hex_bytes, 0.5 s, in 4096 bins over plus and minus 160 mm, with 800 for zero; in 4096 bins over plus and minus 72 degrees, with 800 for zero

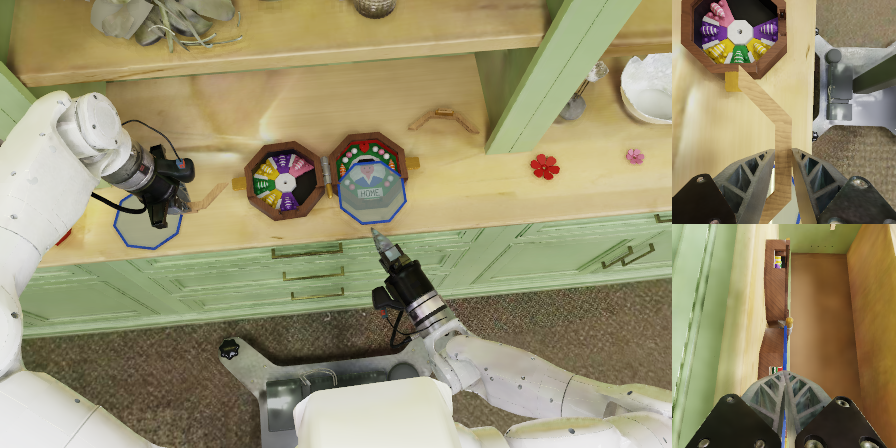R 85 1005 351, -52 0 85, 0 -100 0, 0. L -278 906 371, 26 97 3, 13 0 -99, 14. Camera 1233, 0 94 34, 100 0 0

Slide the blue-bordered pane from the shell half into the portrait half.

7C47FD8907FE7FD802FFF800800800800800800FFF
